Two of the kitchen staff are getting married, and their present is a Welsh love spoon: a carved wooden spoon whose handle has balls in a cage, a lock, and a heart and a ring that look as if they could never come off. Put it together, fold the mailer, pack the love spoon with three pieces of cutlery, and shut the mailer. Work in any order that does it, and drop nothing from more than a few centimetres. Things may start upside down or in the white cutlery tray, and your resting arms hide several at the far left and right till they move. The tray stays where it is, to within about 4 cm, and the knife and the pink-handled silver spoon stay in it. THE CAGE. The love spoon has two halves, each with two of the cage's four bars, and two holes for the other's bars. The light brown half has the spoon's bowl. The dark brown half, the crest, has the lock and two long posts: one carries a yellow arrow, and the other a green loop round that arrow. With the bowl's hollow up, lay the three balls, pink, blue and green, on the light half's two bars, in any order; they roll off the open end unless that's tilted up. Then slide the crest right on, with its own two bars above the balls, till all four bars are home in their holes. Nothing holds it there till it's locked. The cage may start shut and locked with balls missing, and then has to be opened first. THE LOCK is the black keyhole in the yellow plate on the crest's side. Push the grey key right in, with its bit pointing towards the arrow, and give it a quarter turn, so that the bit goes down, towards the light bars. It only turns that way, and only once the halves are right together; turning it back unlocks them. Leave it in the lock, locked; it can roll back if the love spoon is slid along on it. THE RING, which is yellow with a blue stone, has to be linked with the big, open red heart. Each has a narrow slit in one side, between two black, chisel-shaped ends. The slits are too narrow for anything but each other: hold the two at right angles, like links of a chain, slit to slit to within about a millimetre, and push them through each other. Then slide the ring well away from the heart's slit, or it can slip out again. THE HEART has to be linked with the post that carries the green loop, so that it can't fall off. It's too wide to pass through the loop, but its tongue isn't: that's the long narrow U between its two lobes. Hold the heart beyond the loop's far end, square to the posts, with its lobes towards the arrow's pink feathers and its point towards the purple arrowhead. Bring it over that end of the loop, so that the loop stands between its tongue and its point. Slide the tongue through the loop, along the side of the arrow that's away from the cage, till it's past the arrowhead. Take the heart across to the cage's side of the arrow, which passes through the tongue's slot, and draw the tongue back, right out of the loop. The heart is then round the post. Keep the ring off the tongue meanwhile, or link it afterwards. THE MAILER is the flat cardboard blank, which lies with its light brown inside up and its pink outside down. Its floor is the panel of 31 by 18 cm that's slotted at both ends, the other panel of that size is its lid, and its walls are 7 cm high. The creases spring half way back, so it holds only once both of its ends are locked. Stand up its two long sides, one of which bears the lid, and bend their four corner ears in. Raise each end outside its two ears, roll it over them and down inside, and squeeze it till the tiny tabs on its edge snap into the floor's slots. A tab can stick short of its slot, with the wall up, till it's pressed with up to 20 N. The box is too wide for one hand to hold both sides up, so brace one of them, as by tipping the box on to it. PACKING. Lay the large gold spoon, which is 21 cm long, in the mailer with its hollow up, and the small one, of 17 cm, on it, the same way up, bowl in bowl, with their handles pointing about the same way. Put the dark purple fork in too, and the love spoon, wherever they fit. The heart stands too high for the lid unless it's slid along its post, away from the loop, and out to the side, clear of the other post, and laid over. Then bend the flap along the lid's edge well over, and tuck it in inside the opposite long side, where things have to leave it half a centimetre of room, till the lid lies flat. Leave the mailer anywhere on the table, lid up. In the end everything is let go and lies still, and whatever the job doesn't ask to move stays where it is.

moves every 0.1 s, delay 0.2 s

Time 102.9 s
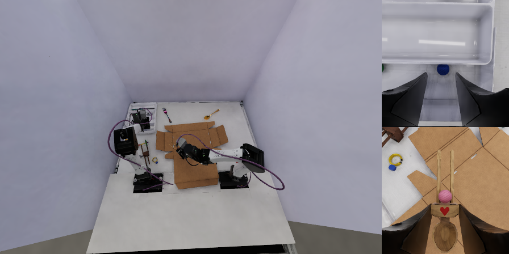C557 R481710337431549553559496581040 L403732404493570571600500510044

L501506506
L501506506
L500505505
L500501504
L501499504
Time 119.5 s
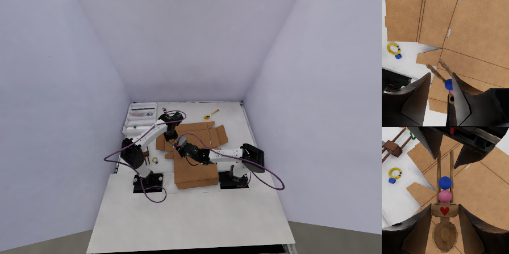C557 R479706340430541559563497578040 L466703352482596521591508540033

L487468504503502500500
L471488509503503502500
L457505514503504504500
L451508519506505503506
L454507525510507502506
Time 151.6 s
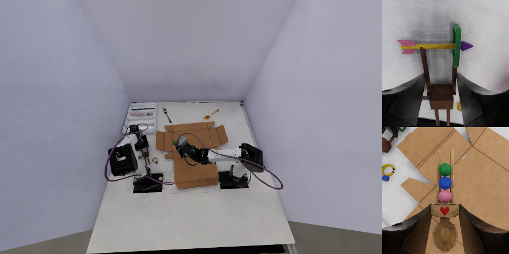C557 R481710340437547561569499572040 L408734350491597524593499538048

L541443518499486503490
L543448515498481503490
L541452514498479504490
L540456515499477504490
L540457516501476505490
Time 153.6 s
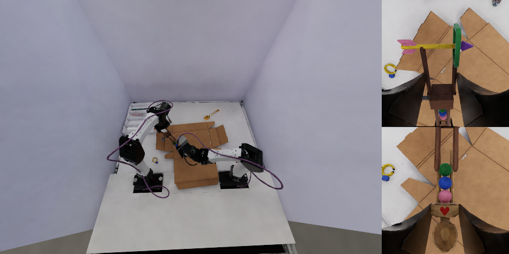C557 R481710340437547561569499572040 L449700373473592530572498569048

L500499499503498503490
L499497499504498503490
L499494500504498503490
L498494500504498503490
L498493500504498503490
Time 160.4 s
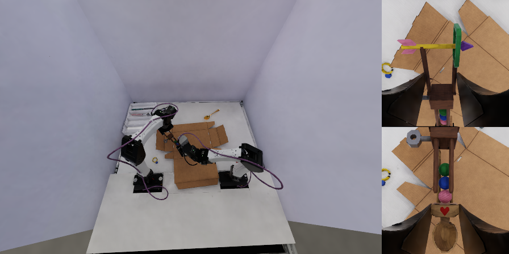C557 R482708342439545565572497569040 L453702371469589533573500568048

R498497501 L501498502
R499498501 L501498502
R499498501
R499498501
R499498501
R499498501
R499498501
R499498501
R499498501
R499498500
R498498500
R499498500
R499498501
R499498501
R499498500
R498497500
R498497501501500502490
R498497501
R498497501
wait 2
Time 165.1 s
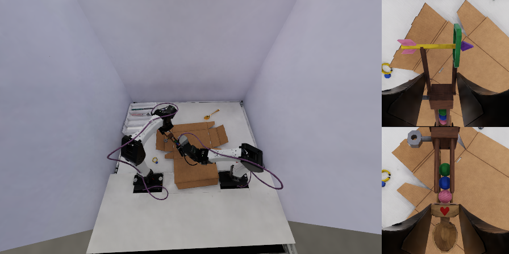C557 R482708342439545565572498569040 L454702371469589534573499568048

hold
hold
hold
hold
hold
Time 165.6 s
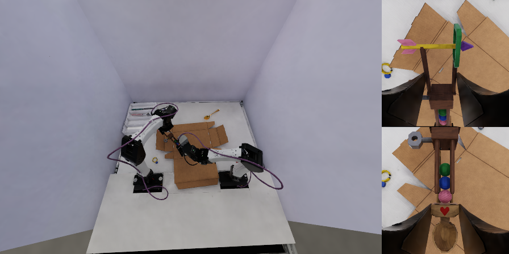C557 R482708342439545565572498569040 L454702371469589534573499568048

L502500499
L505500498500502500490
L507500497
L509500496500503500490
L507500497
L504500498
L502500499
L502500499
L502500499
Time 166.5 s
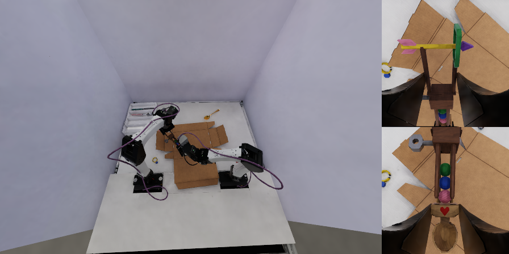C557 R482708342439545565572498569040 L456702371469589535575500566048

L502500498
L502500498
L502500499
L502500499
L502500499
L502500499
L502500498
L502500499
L502500499
L502500499
L502500499
L502500499
L502500499
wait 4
R499495504502502503490 L507501493498502499490
R499490508503505505490 L512502487496503498490
R498486511504506507490 L513503483494504497490
R497482514505507509490 L513505479492504496490
R496480515506507510490 L513506477490504495490
R496478516506507511490 L513506476489504495490
R496478516506507511490 L512506476489504495490
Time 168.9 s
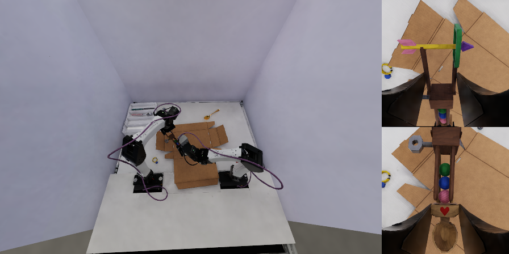C557 R482708342439545566573498569040 L457701370468588536576501565048

R496479515506507511490 L511507477489503495490
R496479515506507510490 L512507477489503495490
R497479516506507510490 L513507477490504495490
R497479516506508511490 L514507476490504495490
R497479516506508511490 L515508476490504495490
R497478517506508511490 L516508475490504495490
R498478517506509511490 L517507475490504495490
R498478517506509511490 L518508474490504495490
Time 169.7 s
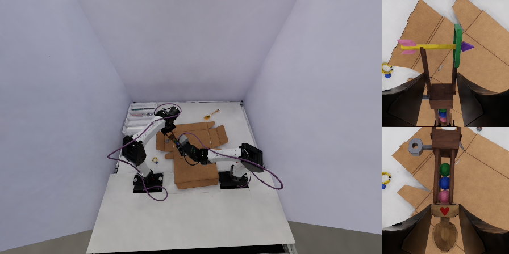C557 R482707342439544566573498568040 L457701370468587537576501565048

R498478518506509511490 L519508474490505494490
R498478518506509511490 L520509473489505494490
R498478518506509511490 L521509472489505494490
R498478518506509511490 L520509472489505494490
R498478518506509511490 L520509472488505493490
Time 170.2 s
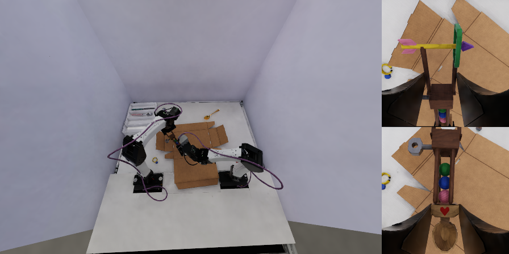C557 R482707343440544567574498568040 L458700370467586538576501564048

R499482515505508509490 L518509477490504493490
R499485512504507507490 L517508481492503493490
R500488510504506506490 L516508484493503494490
R500490509503505505490 L515507486495502494490
R501493507503504504490 L514507489496502494490
R501495505502504503490 L513506491497501495490
R502497504501503501490 L511506493498501495490
R502498503501503501490 L511505494498501495490
R502498503501503501490 L511505494498500495490
R502498503501503501490 L510505494498501495490
R502498503501503501490 L511505494498501495490
R502498503501503501490 L510505494498501495490
R502498503501503501490 L510505494498501495490
R502498503501503501490 L510505494498501495490
R501498503 L510506493497501495490
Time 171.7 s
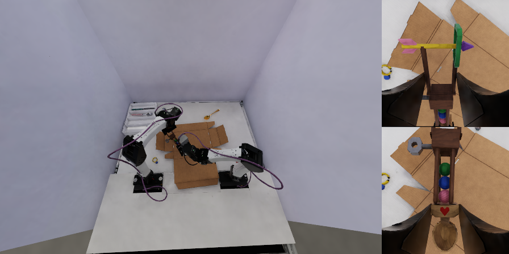C557 R482707343440544567574498567040 L458700370466585540576500564048

R501498503 L508505493497501496490
R500498502 L506505493497501497490
L502504495
L499504497
L498504497
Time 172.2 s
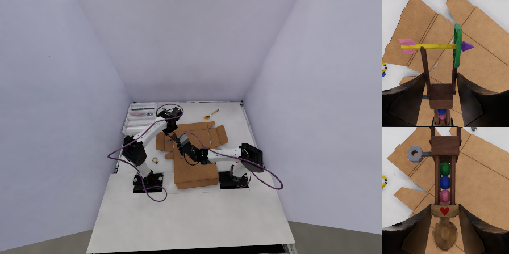C557 R483707344442543569576498565040 L461700370470587539577498564048

L498504497
L498504497
L498504497
L498504497
L498504497
L498504497
L498503497
L498502498
R498498500 L498501498
R498498500 L498501498
R498498500 L498501498
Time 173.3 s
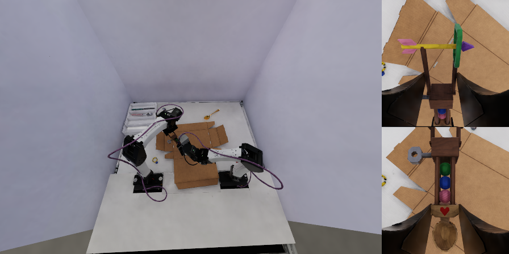C557 R483707344442544569576498565040 L462701369470587539577498564048

R498498501 L498501498
R499498501 L497501498
R498498501 L497501498499500501530
R498498500 L498501498499500501530
R498498500 L498501499499500501528
L495499501
R501502500 L494499501501500503500
R502503500 L493498502501500503500
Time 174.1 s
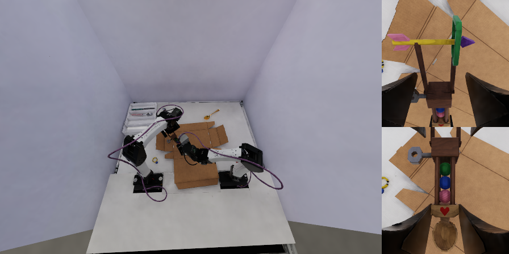C557 R482706344441542569576499565040 L463702368473589537577497564077

R502503500 L493498502502500503500
R502503499 L493498502502500504500
R502503499 L493498503502500504500
R502503499 L493497504502500504500
R502503500 L493496504502500504500
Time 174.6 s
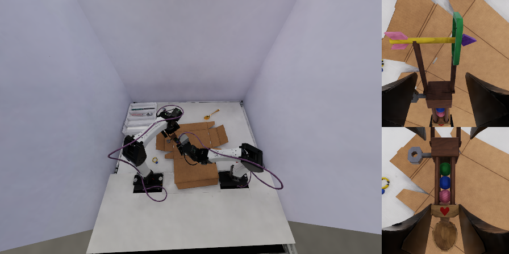C557 R482706344441542569576499565040 L463702368473589536577497564077

R502503499 L493496504502500504500
R502503499 L493496504502500504500
R502503499 L493496504502500504500
R502503500 L493496504502500504500
R502503500 L493496504502499503500
R502503500 L494496503502499503500
R502503499 L495497503502500503500
R502503499 L496497502502500503500
R502503499 L495497502502500502500
R502503500 L496497502
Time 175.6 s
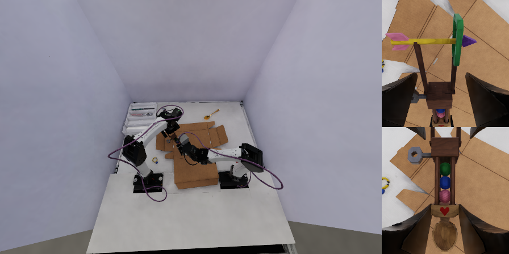C557 R482706344441542569576499565040 L463702368473589537577497564077

R502503500 L496497502
R502503500 L496497502
R502503499 L496497502
R502503499 L496497502
R502503499 L497497502
R502503499 L496497502
R502503499 L497497502
R502503499 L497497501
R502503500 L497497501
R502503500 L497497501
R502503500 L497497501
R502503499 L500483498
R502503499 L502468495
R502503499 L503462494
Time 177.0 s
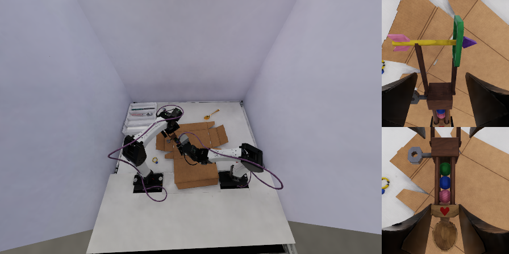C557 R482706344441542569576499565040 L462702368472589537577498564077

R502503500 L503460493502502497500
R502503500 L500467489500504495500
R502503500 L496480489499508490489
R502503499 L497487492500513484489
R500504499497505504490 L497495494500516480484
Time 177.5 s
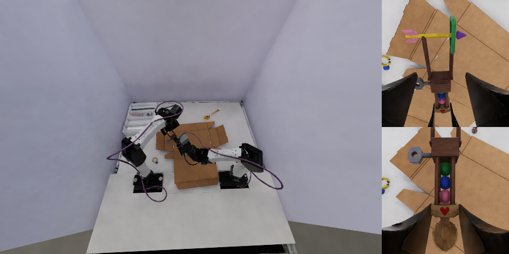C557 R482706344441542569576499565040 L463691367474588540578496562076

R497506499494510508490 L499504498500518479491
R496508500492516512490 L505507502500520477487
R495509501491519514490 L509508504501522476492
R493506501491521517490 L510506505502522475487
R493501503491523519490 L511503505504523474491
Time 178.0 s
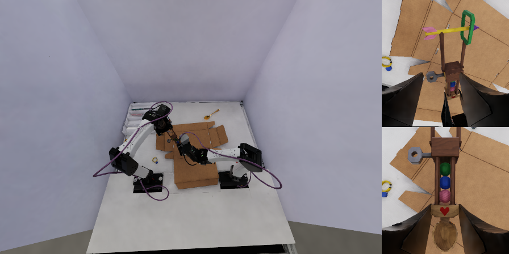C557 R482708343444543571580507560040 L457690363496591540584481551055

R494500504491524519490 L512501505505523474491
R494501504491524519490 L511501504506523474500
R496504503491524517490 L511500503506524474500
R498506503491524516490 L510499503506524473500
R500507503491524515490 L510497503506524473500
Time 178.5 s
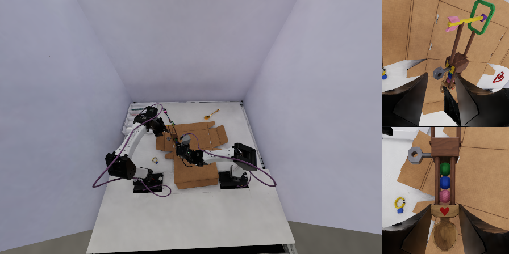C557 R478710343451542577587531538040 L455695363525589538585460536042

R501508503491524515490 L509498502506524473500
R503507503493521512490 L509501501505524473500
R504507502495517509490 L508504499505524473500
R506506502497514506490 L507503498505523472500
R506505502498513504490 L506501497505523472500
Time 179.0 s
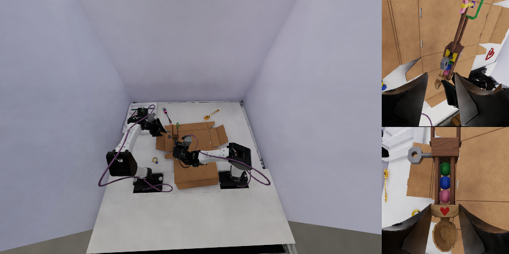C557 R475712343461544581585551514040 L453696363553578532578440518042

R506504503499511502490 L511501497504518476500
R506504503500509500490 L515500497503514480500
R507504502501507499490 L518496498503510484500
R508504502502506498490 L518496499503507486500
R507504502502506498490 L517500500501505488500
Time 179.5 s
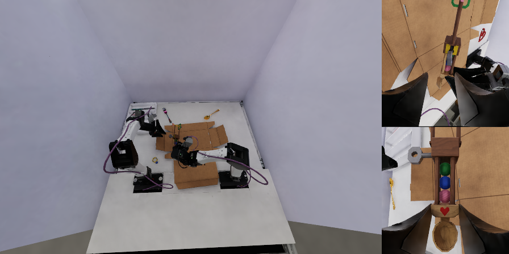C557 R474712343465546582582558503040 L453700363572565522566425503042

R507503502502506498490 L517503501501505489500
R507504502502506497490 L517502502501505489500
R507503502502505497490 L514500502500504490500
R507503502503504497490 L511498501500503490500
R507503502503504496490 L510496501500502491500
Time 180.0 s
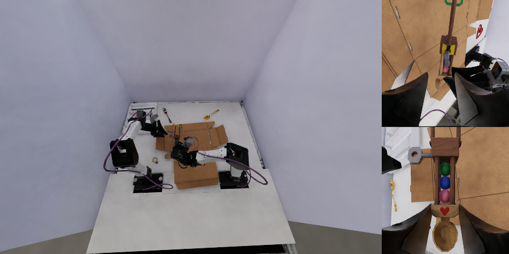C557 R474713343466546582580559499040 L455701363576562521563423499042

R507503502503504496490 L510496500500502491500
R507503502503504496490 L510496500500502491500
R507503503503504496490 L509496499499502491500
R507503503503504496490 L509496499499502491500
R507503503503503496490 L509495499499502491500
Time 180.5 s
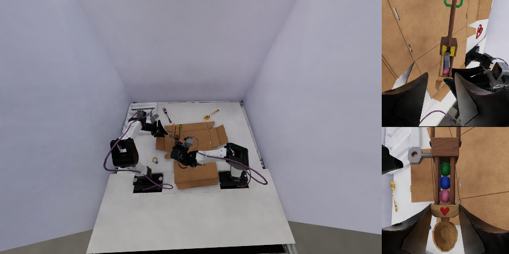C557 R474713343467546582580560499040 L456702364576562521563422499042

R507502503503503496490 L509495499499502491500
R507502503503503496490 L509495499499502491500
R507502503503504496490 L510495499499502491500
R507502502503504496490 L510495499499502491500
R507502503503503496490 L509496499499502492500
R507502503503503496490 L508497500499502492500
R507503503503503496490 L508497499499502493500
R507502502503503496490 L507497500499502493500
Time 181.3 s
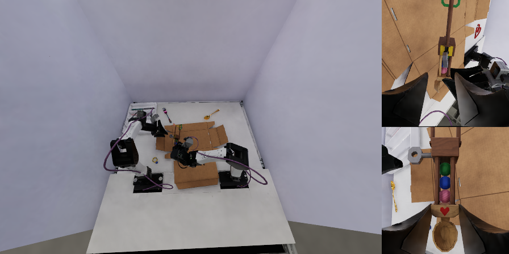C557 R474713343467546582580560499040 L456701364577560521562421498042

R507502502503503496490 L507497500499502493500
R507502503503503496490 L507497499499502493500
R507502503503503496490 L507496500500501493500
R507502503503503496490 L507496499500501494500
R507502503503503496490 L507496499500501494500
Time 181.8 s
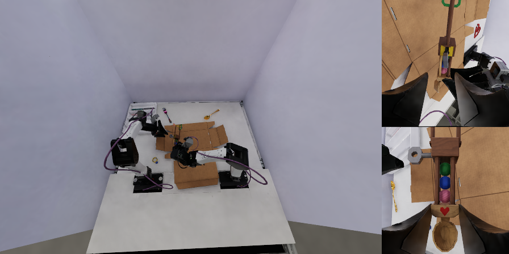C557 R474713343467546582580560499040 L456702364578560520561421499042

R507502503503503496490 L507495499500502494500
R507503502503503496490 L507495499500502494500
R506503501502502497490 L507495500500501494500
R504503500501502497490 L507494500500501494500
R503502500 L507494499500501494500
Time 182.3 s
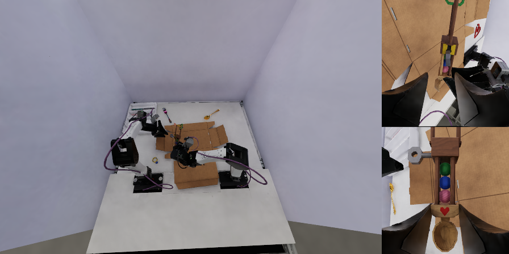C557 R475713344469545584581559498040 L456702364578560520561421499042

R502502500 L507495499500502494500
L507495499500502494500
L507494499500501494500
L507495499500501494500
L507495499500501494500
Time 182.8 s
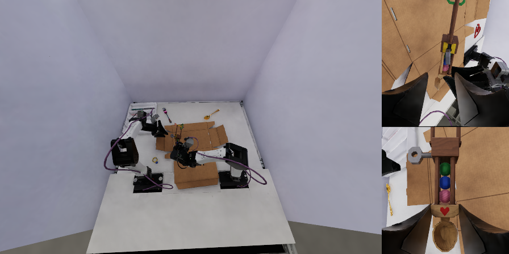C557 R476713344471545584582557498040 L456702364578560520561421499042

R498498500500500502490 L507498500500501498500
R496495500500499504490 L507501501499500502500
R494494501500499505490 L510502502
R493493501500499506490 L512502504499499502500
R493493501500500507490 L513500506
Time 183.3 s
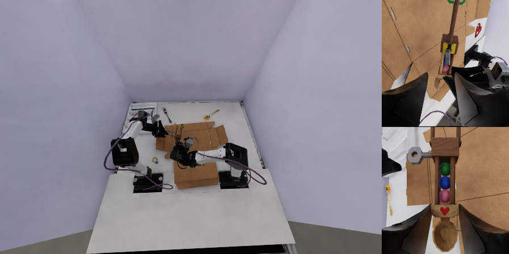C557 R475713344471545584582557498040 L457702363577561519562422499042

R493492501500500507490 L514499506500499501500
R493492501500500508490 L514499505
R493492501500500507490 L513498505
R493493501500500507490 L511498506
R494493501500500507490 L510497506500498499500
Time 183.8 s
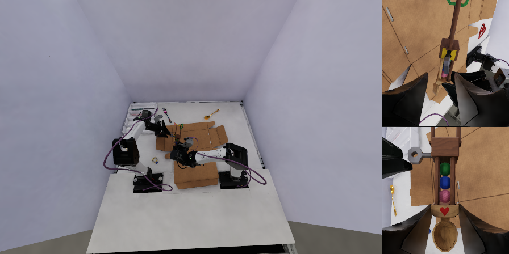C557 R474712344470544585580560498040 L462704364574565518566425499042

R494493501500500507490 L511498505
R494493501500500507490 L512498505
R495494501500499505490 L509497504
R496495500500499505490 L506497504
R496496500500499504490 L504497503
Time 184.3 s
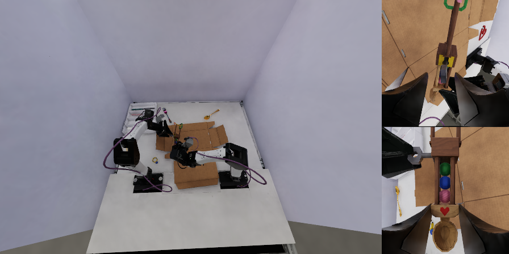C557 R473711344468543585578563497040 L465704365573566518567426500042

R497496500500499504490 L504497503
R498497500500499503490 L504497502
R498497500500499503490 L504497502
R498497500 L504497502
R498497500 L504497502
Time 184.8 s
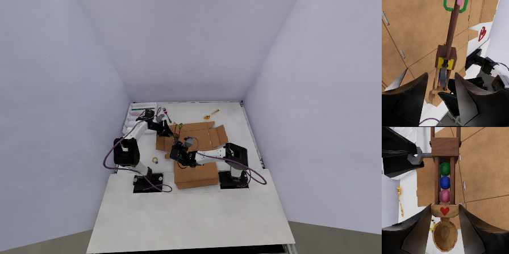C557 R473710344468542585577564497040 L465704365573566519567426501042

R498497500 L504497502
R498497500 L504497502
R498497500 L503497501
R498498500 L503498500
L502498500
L502498499
R502502499 L502498499
R502502499 L502498498
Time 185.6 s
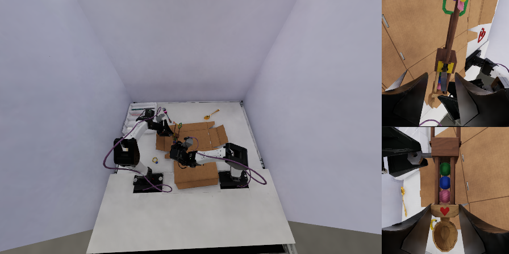C557 R472709344467541585575566498040 L465704366573565520567426500042

R502502499 L502498498
R503503499 L502498498
R503503499 L502498498
R503503499 L502498499
R503502499 L502498499
R502502499 L502499499
R502502499 L502498499
L502499499
L502499499
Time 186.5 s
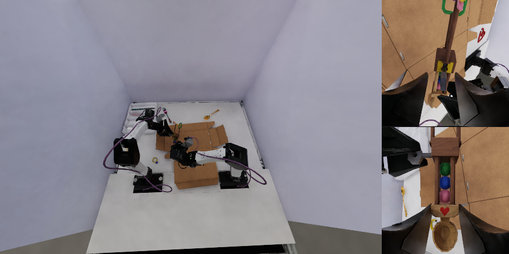C557 R472710344467541585575566498040 L465704366573565520567425500042

R503502501499500499490 L502498498
R504503502499500498490 L502497498500501497500
R504503501 L502497498
R503503500 L502497498
R503503500 L501498498
R503502500 L501498499
R503503500 L501498499
R503503500 L501498499
R503503500
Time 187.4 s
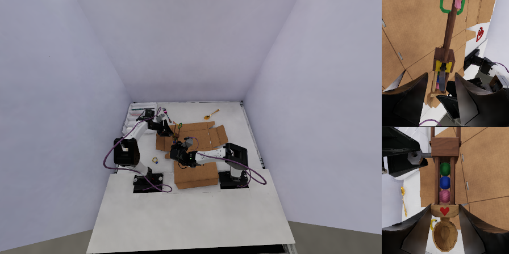C557 R472710344467541585575566498040 L466703366574564519565424500042

R503503500
R503503500
R503503500
R503502500
R502501500
R502500500
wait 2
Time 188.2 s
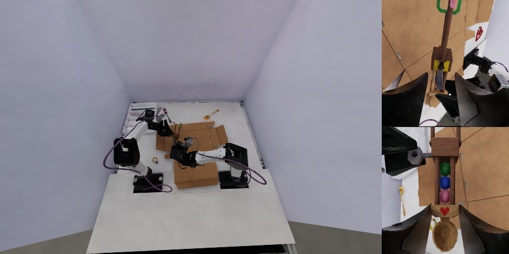C557 R472711344467542585576565498040 L466703366575564519565424500042

R501499501
R501498501
R501498501
R501498501
R500498501
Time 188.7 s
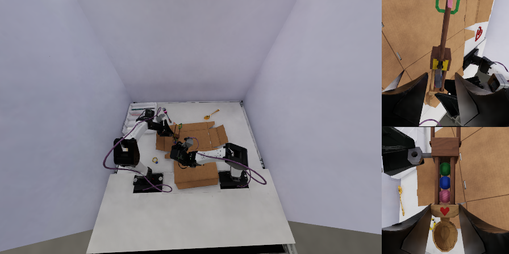C557 R472711344467542584576565498040 L466703366575563519565424500042

R500498501
R500498501
R500498501
R500498501
R500498501
R500498501 L499500501500500500460
R500498500 L499500500500500500460
R500498500 L500500500500500500470
R500498499 L500500500499500500493
L501500500499500500493
L500500500499500500493
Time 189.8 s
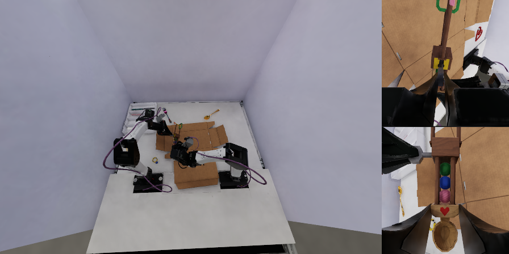C557 R473711344467542585576565497040 L466703366575563519565424500008

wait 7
R498497501501501501490 L501500498
R497495502501501503490 L501500496498501500493
R496492503502502504490 L502501494497501500493
R494490504502502506490 L502501492496501500493
R494488505503502507490 L502501491495501500493
R493487505503502507490 L502501490495502500493
R493487505503502507490 L502501491495502500493
R493487505503502507490 L502501491495501500493
R493488505503502507490 L502501492490497500493
R493488505503502507490 L502501492485493501493
R493487505503502507490 L501502492481489501493
R493487505503502507490 L501502492477486501493
R493487505503502507490 L501503492476485501493
R493487505503502507490 L500503492475484501493
R493487505503502507490 L500503492474484501493
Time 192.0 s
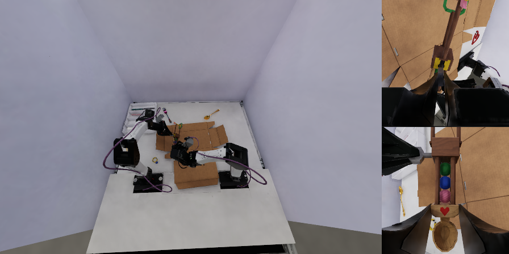C557 R473710344467542585576565498040 L466703366573566519564424514008

R493488505503502507490 L500503491473483501493
R493488505502502507490 L500503491473483501493
R494489504502502506490 L500504491473483501493
R494490504502501506490 L500505490472484502493
R494490504502501506490 L500505490472484502493
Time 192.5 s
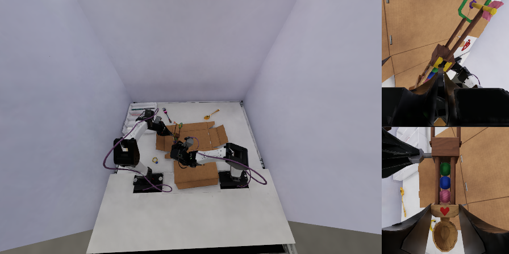C557 R472710345467541585575566498040 L465703366570569519559430541008

R494490504502501506490 L500505490472484502493
R494491503501501505490 L500506489472484501493
R494491503501501505490 L500506489473484501493
R494491503501501505490 L500506489472483502493
R494490503501501505490 L501506489472484502493
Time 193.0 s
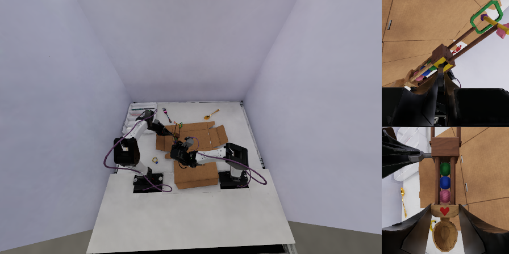C557 R472710345467540585575566498040 L465703365567573515549442565008

R494490503501501505490 L501505489472483502493
R494491503501501505490 L501505489472484502493
R493491503501501505490 L500505488473484502493
R493491503501501506490 L500505489473484502493
R493491503501501506490 L500505488473484502493
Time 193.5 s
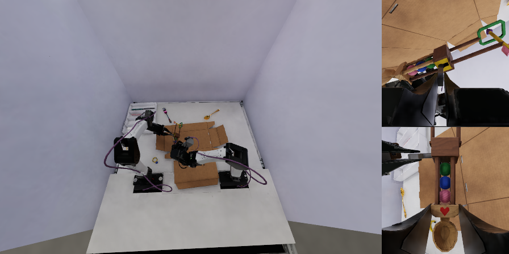C557 R473710345467540586575566498040 L465704365564576511534459585008

R494492502501501505490 L500505490473483502493
R495495501500500503490 L499505491473483502493
R496497500500500502490 L499505493474483501493
R498499499499500501490 L498505495475483501493
R497499499 L498505496480487502493
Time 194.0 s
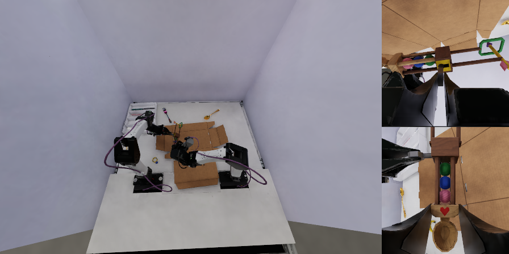C557 R473710345467540586575566498040 L465704364563578506517479596008

R498501498498500500490 L498505498486491502493
R499503497498499499490 L498505499491494502493
R499503497 L497504499493496502493
R499502497 L497504499494497502493
R499502497 L498504499494497502493
